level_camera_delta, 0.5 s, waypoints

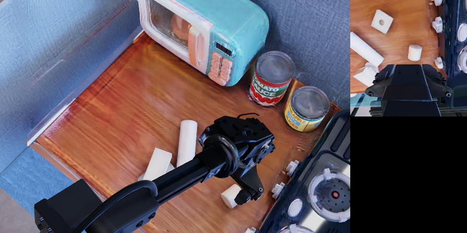R 86 698 204, -10 99 -9, 68 0 -73, 48. Camera 778, 0 91 41, 100 0 0

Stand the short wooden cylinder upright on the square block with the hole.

R515515494498509502501
